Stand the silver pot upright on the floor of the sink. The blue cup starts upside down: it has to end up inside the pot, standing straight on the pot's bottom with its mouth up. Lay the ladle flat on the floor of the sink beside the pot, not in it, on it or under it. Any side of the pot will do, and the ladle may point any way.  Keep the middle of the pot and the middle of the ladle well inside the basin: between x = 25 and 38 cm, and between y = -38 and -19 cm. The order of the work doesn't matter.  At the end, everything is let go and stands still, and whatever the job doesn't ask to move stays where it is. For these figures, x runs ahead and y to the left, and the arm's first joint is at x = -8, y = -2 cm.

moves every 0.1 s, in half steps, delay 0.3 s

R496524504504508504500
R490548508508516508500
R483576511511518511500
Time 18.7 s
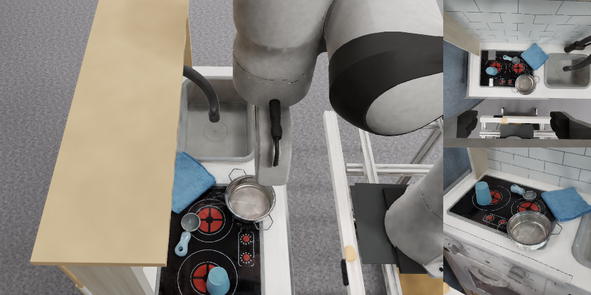C557 R514623331502600500502500600078e628536327

R481600515513516511500
R477610519514514509500
R471614519512506505500
R465612518510498504500
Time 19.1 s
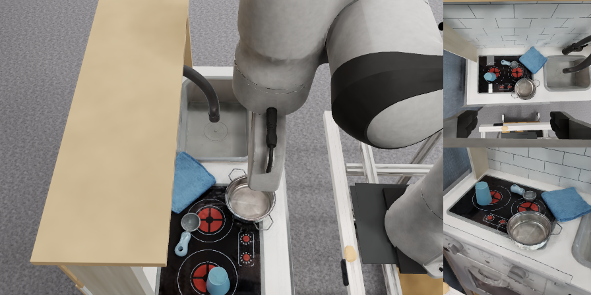C557 R512627331495600502508499600078e627536326

R461612516510494502500
R457612512508486502490
R456612508504480502490
R456608506502474500500
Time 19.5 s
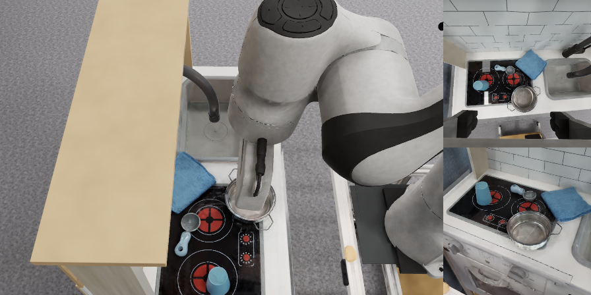C557 R508640333488599506510495599078e616532325

R454608506500466500496
R448606507498458498494
R453586510498464498500
R452582508496464496496
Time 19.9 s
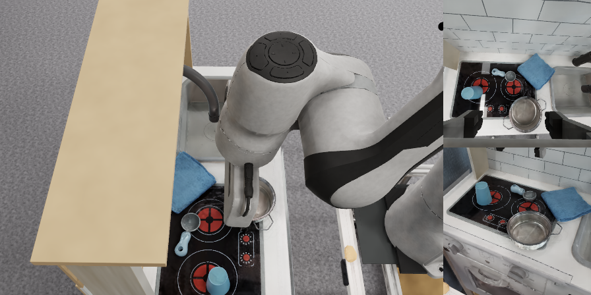C557 R502654333483598506501494600065e598530327

R450582500494462496495
R450578496494458496500
R454576494494460496500
R458570492494464496500
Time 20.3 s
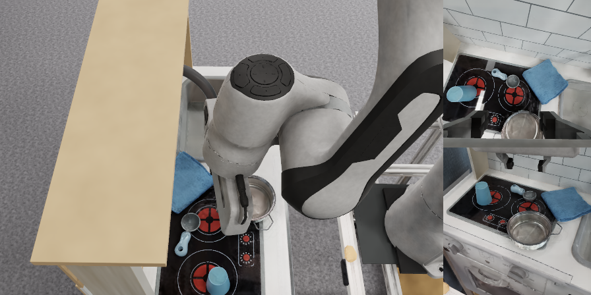C557 R497664334482598502482495598052e580531329

R466562496494472496500
R472554501496478496500
R476546501496482496500
R480540501496486498500
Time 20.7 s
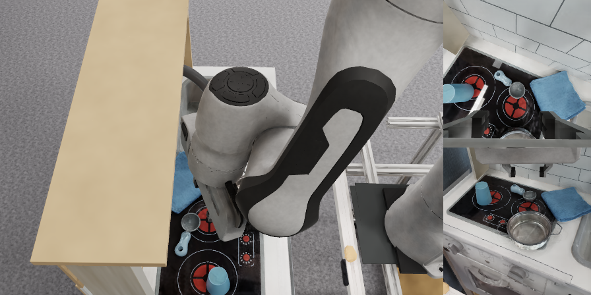C557 R491672332483598496463498593054e567534329

R482538499496486498500
R484538499496488498500
R484538499496488498500
R486534499496490498500
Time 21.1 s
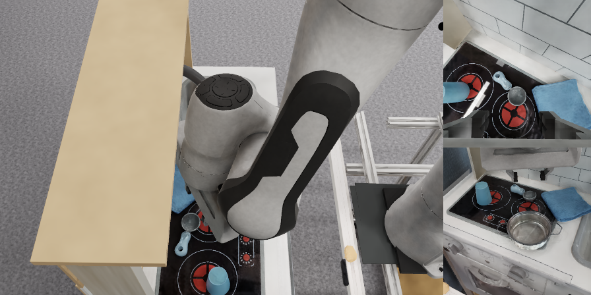C557 R489676332485599493454499589054e561537331

R488530499496494498500
R492524500
R494522500
R494520500
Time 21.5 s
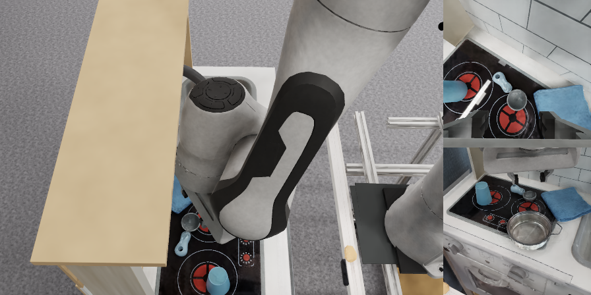C557 R487679332486599492449500586054e558538333

R496518502
R496518502
R496514502
R496508502
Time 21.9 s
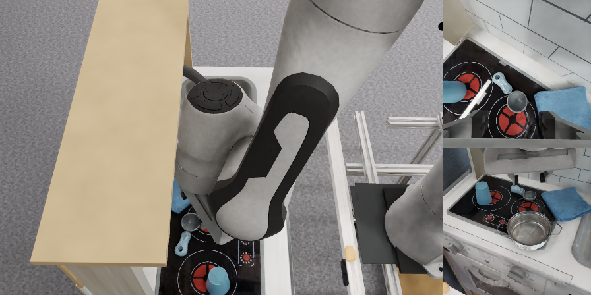C557 R487680332486599491448501586054e557539333

hold
hold
R502494498
R502494498
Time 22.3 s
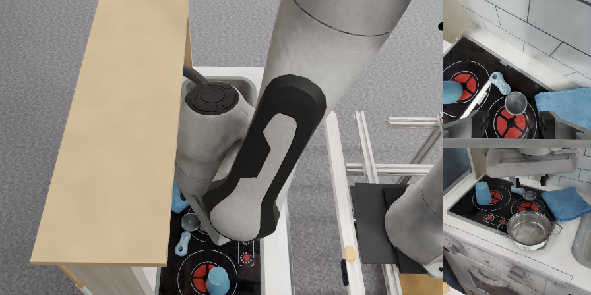C557 R486682332487599490448502586054e555540334

R504496500
R504496500
R504496500
R504496500
R504496500
R504496500
R504496500
R504496500
R504496500
R504496500
R504496500
R504496500
R504496500
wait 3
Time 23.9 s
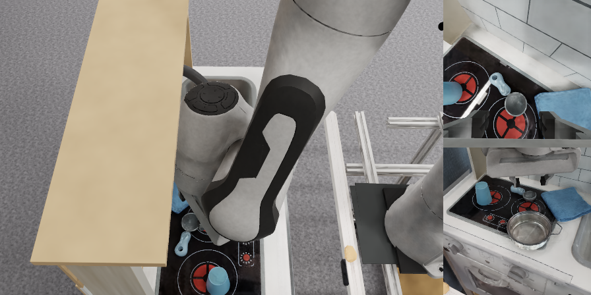C557 R486682332486599490448502586054e555540334

hold
hold
R496516498
R494528498
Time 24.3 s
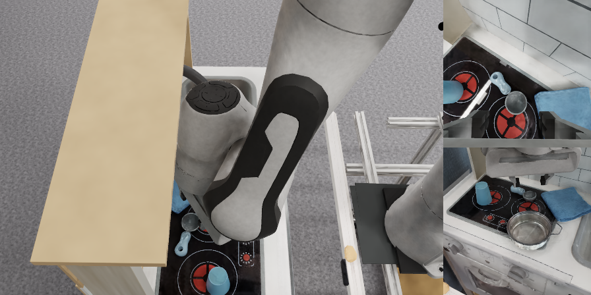C557 R487682332486599490448501586054e555540334

R492540496
R490550496
R488548495
R486548493
R482544493
R478540493
R478540495
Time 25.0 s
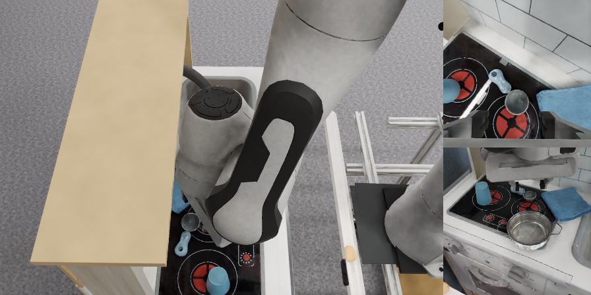C557 R488685332487599491449501586054e553541335

R478540495
R478536497
R478536495
R478538495
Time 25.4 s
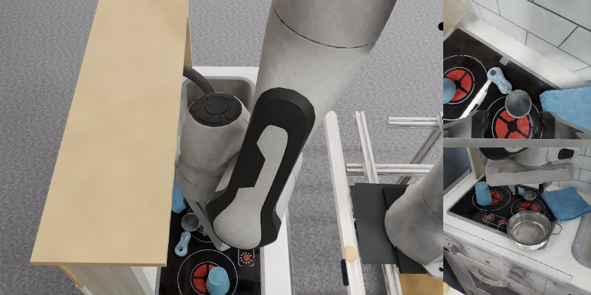C557 R488687332487599491449501586054e550543336

R480534497
R480530497
R482526497
R482524497
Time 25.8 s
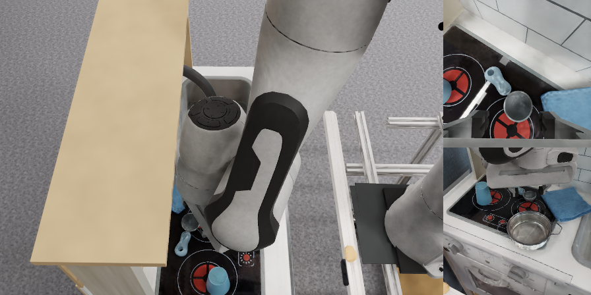C557 R487689332487599491449501586054e548545336

R482522497
R482522497
R484522497
R488518497
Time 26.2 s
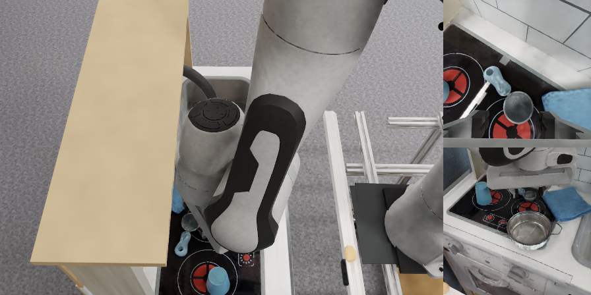C557 R487690332487599490449501586054e547546336

R494512500
R498504500
hold
R502492502
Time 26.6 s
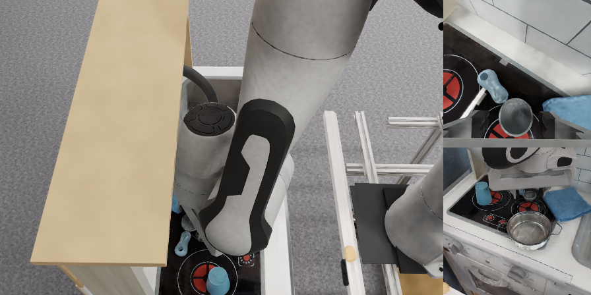C557 R485693331487599490449502586054e544547337

R502492502
R502492502
R502492502
R502492502
R502492502
R502494502
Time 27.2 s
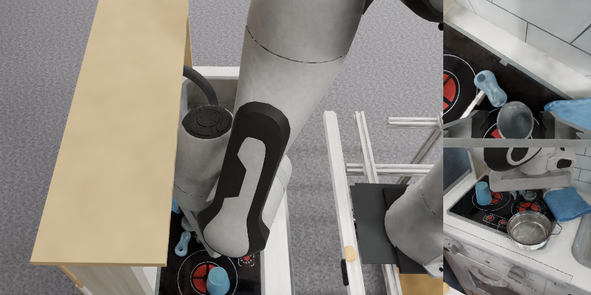C557 R485694331487599490448502586054e543548337

R504494502
R504494500
R506496500
R506498498
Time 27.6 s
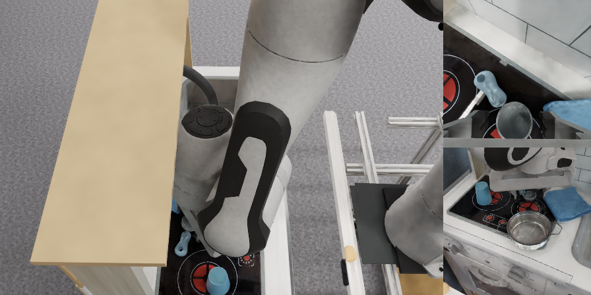C557 R484693331486599490448501585054e543548337

R508500498
R508500498
R506500498
hold
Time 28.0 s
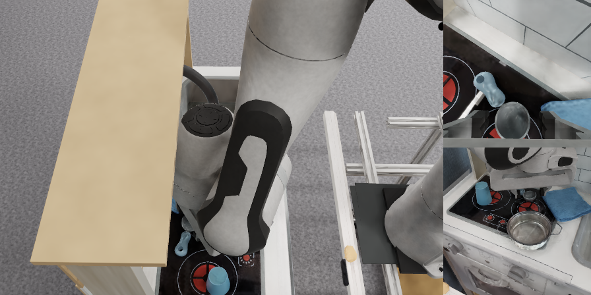C557 R484693331486599490448501585054e544548337

R500502498
R498504498
R498504500500500500495
R498504500500500500495
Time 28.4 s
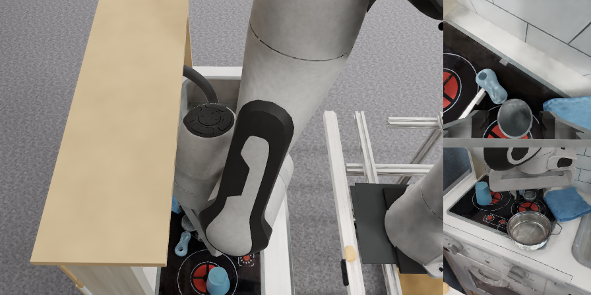C557 R485693331487599490448501585054e544548337

R498504500500500500493
R498504500500500500493
R498504500500500500495
R498504500500500500493
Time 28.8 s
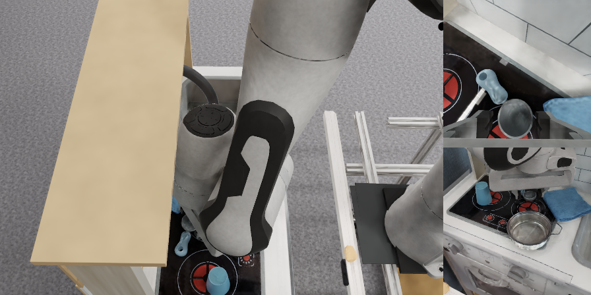C557 R485693331487599490448501585046e544548337

R498504500500500500493
R498504500500500500493
R498504500500500500495
R498504500500500500495
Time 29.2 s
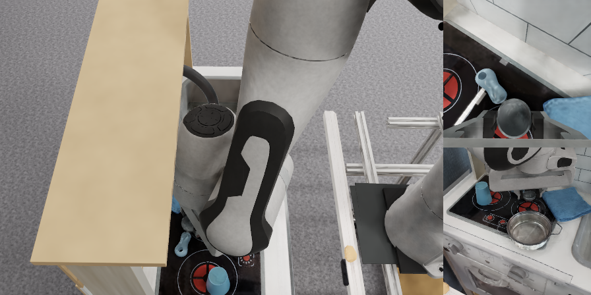C557 R485693331487599490448501585035e544548337

R498504500500500500506
R498504500
R498504500
R498504500
R498504500
R498504500
R498504500
R498504500
R506480502
R512454505500502502500
R547430518502514504500
R584408534504524508500
R606412549504532506500
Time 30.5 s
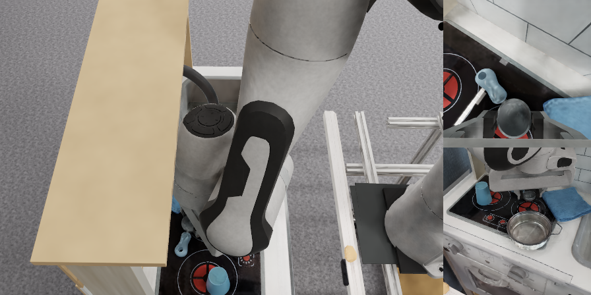C557 R485693331487599490448501585035e545547337

R611424563504536504500
R603442569506538504500
R588460576504538502500
R576474582502540500500
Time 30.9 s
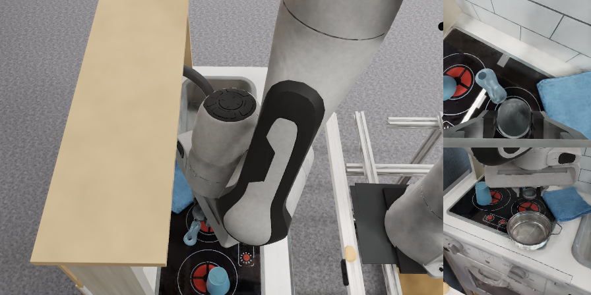C557 R493685335484598492457501590035e554541338

R566482583500536498500
R556490589498534496500
R548496592496532494500
R543500594494530494500
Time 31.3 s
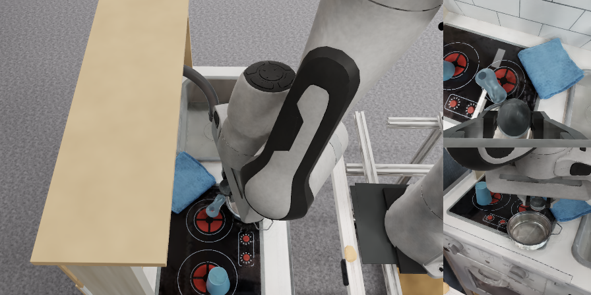C557 R504680345483598495476501597035e564536339

R533498570496522496500
R519500571496520496500
R508506576494518496500
R504512588492518496500
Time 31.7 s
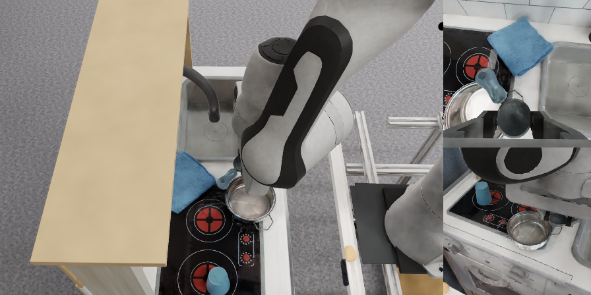C557 R511681360486599496495503600035e567536343

R501512568494514498500
R493522568494512498500
R487532569492508496500
R482538579492508496500
